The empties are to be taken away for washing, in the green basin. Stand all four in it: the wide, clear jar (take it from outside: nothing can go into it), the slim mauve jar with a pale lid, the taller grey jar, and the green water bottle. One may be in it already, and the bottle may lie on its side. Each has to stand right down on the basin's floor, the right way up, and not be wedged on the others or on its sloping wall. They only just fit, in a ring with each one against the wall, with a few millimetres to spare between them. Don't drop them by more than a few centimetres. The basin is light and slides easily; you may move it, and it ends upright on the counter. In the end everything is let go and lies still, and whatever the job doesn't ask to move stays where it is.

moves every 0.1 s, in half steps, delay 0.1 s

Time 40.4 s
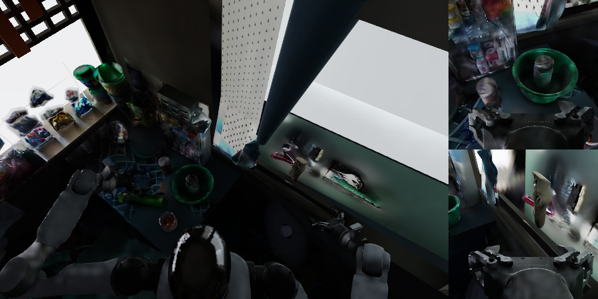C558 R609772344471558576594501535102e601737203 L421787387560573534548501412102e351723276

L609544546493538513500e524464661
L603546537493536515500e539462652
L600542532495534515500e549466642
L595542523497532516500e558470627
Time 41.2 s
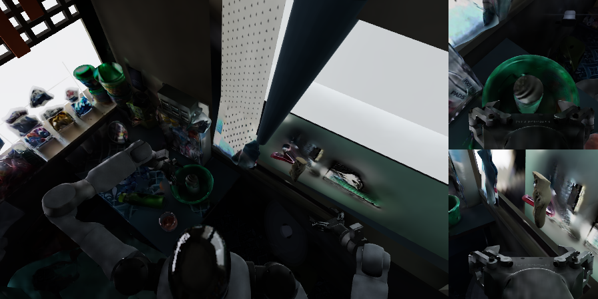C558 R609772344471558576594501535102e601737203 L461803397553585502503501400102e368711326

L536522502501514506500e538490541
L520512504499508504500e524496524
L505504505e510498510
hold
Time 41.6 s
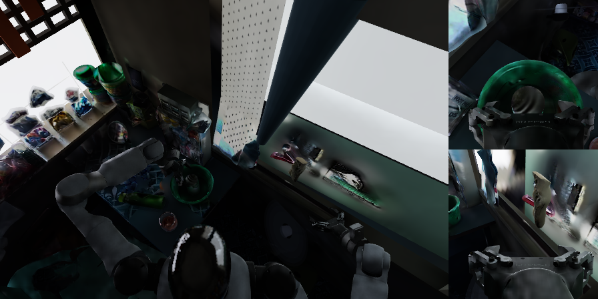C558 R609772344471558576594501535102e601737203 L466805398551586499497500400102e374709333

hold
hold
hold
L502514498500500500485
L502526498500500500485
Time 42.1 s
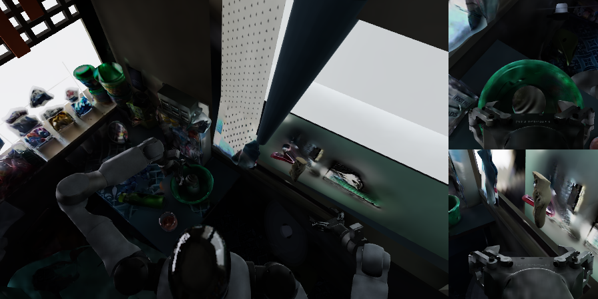C558 R609772344471558576594501535102e601737203 L466806398550586499497500400099e374710334

L502524498500500500488
L502522500500500500494
L502526502
L500524500
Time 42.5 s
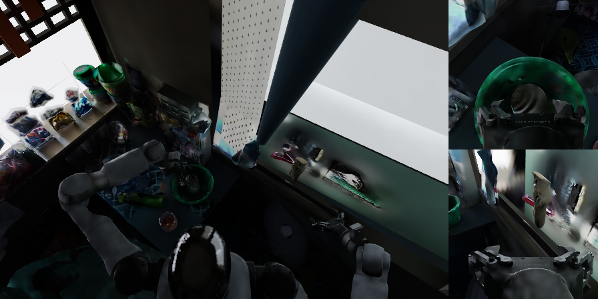C558 R609772344471558576594501535102e601737203 L466811397551586499497500400085e375711335

L498518500502500500489
L500514502502500500489
L502512498500500500460
L500508498500500500460
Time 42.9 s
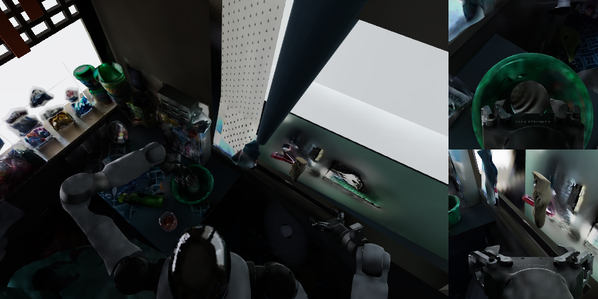C558 R609772344471558576594501535102e601737203 L466814398550586499497501400071e375712335

L502500500500500500460
L500498500500500500460
L502496511500500500460
L502492521500500500460
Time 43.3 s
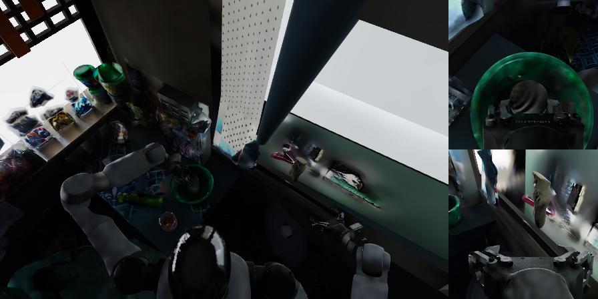C558 R609772344471558576594501535102e601737203 L466814398550587498497500400062e376712336

L501492531
L501494533
L505494524
L505494526
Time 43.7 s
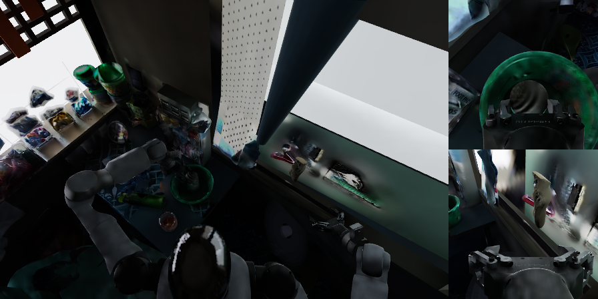C558 R609772344471558576594501535102e601737203 L466814403549587499497500400062e378712338

L506494528
L505494526
L503496525
L506496528
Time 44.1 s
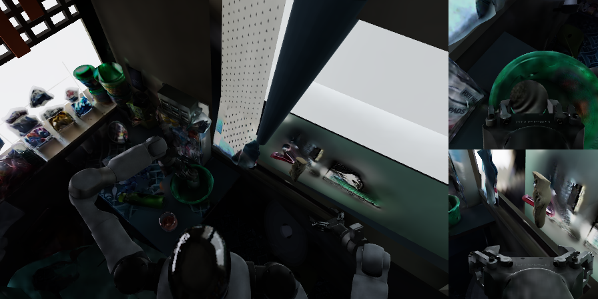C558 R609772344471558576594501535102e601737203 L466814407549587498497500400062e381713341

L505494524
L502498519
L502500517
L505500513500500498514e512492509
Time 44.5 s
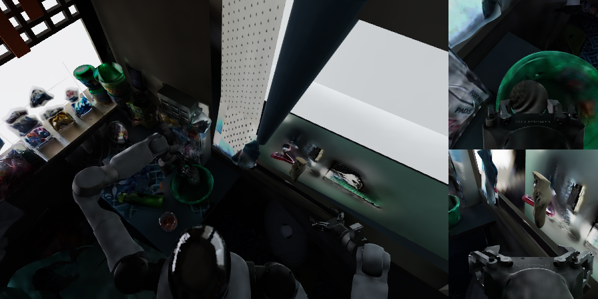C558 R609772344471558576594501535102e601737203 L466814410550587499497500400062e383713342

L503500507500500498513e507490504
L500494502502500500511
L500486502
L502476500
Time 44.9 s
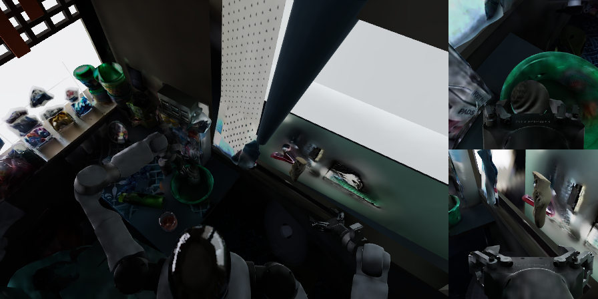C558 R609772344471558576594501535102e601737203 L466814411550587499497501400073e384712343

L500470498
L501466496
L501468496
L496476489500506500518
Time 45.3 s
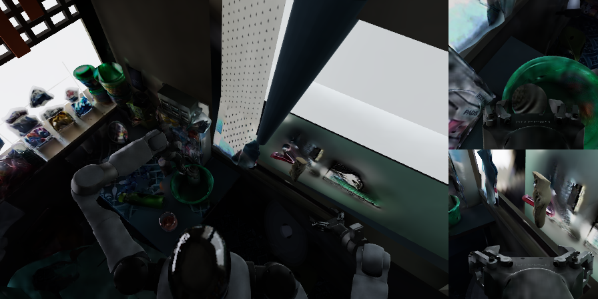C558 R609772344471558576594501535102e601737203 L466808411550587499497501400073e383709342

L494480480502508502518
L491482477502508502513
L491482476502508502500
L489482477502508502500
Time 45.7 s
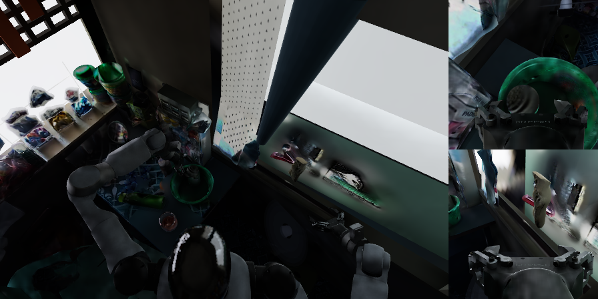C558 R609772344471558576594501535102e601737203 L464804407548588497492501400090e381706340

L491482476502508502500
L491482476502508502500
L495488485502506502500
L495488485502506502512
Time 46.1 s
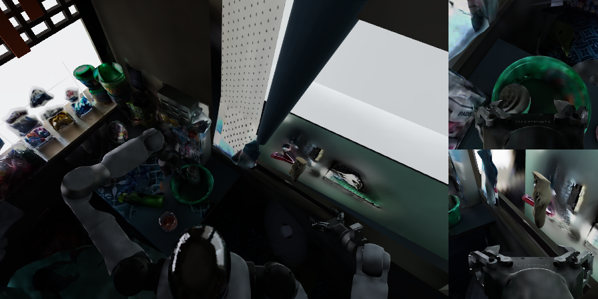C558 R609772344471558576594501535102e601737203 L463801403546588496487502401090e379704337

L492486480502508502512
L491482476502508502509
L491484476502508502500
L494488480502506502500
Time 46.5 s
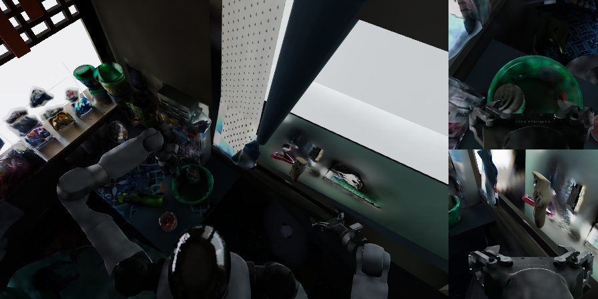C558 R609772344471558576594501535102e601737203 L461798400545589495483503402101e377702335

L496494491
L499498496
hold
hold
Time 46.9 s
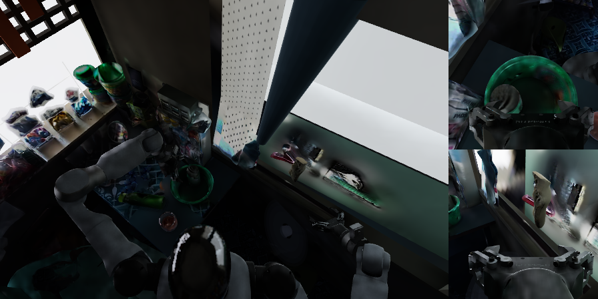C558 R609772344471558576594501535102e601737203 L460797398544590494481503402101e376701334

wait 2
L492508490502504502500e497498497
L469526465504514511500e489490485
L444548428507526522500e479480473
L427562392509538526500e472474459
L426568361507548524500e466474450
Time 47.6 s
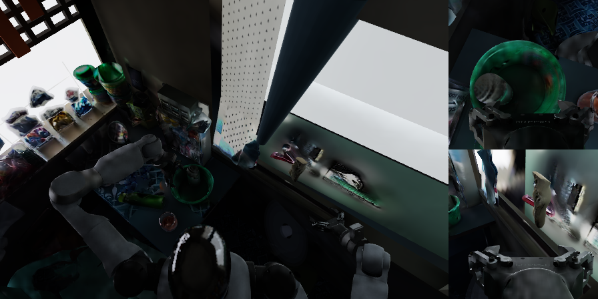C558 R609772344471558576594501535102e601737203 L449806387530595494464505407101e373698329

L434564344504552521500e465478445
L451552338502552517500e469482446
L471538350500546508500e472486451
L488526375497538503500e478492460
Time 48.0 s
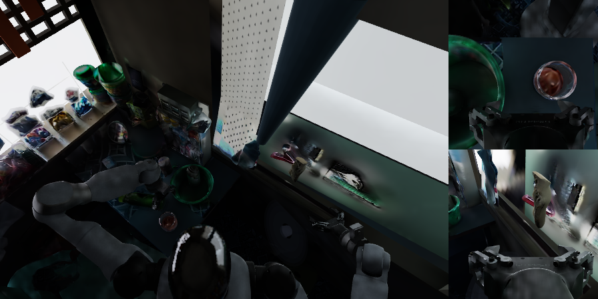C558 R609772344471558576594501535102e601737203 L437816361515598490437502422101e367695320

L497514420498524500500e487496477
L504504464500510498500e494498489
L502500490
hold
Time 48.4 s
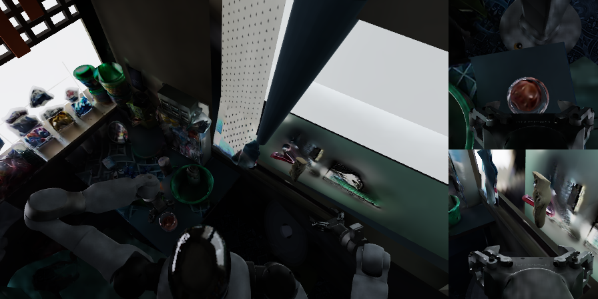C558 R609772344471558576594501535102e601737203 L436819347513598488427501432101e365694315

hold
hold
L502512502
L502524500
L498520498
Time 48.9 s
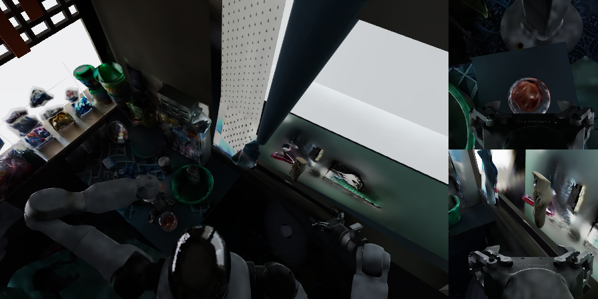C558 R609772344471558576594501535102e601737203 L437821347513598488427502432101e365694316

L498522500
L500526502
L498522500
L498522500
